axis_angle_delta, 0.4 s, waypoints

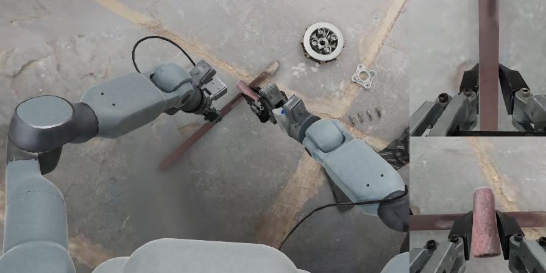R 522 -81 39, 53 58 -62, 73 -69 -1, 26. L 454 -3 16, 1 -36 -93, -67 -69 27, 20. Camera 104 8 1442, 20 1 -98, 6 -100 0

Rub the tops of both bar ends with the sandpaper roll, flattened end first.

right position: 1.7 -2.2 0.0; rotation: -0.66 -0.11 -0.75 0.8; gripper: 0.0
left position: -0.1 0.3 -0.3; rotation: 0.97 0.12 -0.22 0.6; gripper: 0.0
